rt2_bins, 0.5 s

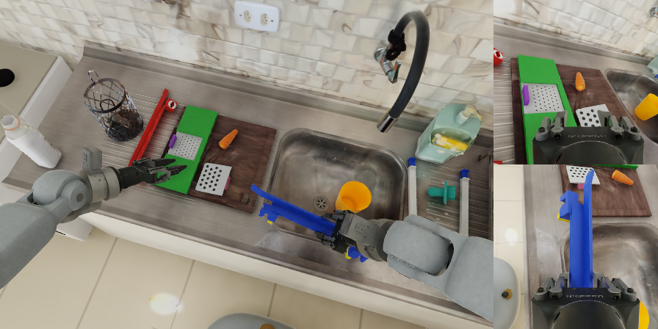R 409 -19 234, 26 40 -88, 96 -15 22, 38. L 477 382 221, 66 -53 -54, -33 -84 43, 51. Camera 173 102 1025, 40 11 -91, 27 -96 0

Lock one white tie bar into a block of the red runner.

0 112 139 121 111 96 135 255 136 176 122 136 137 150 124
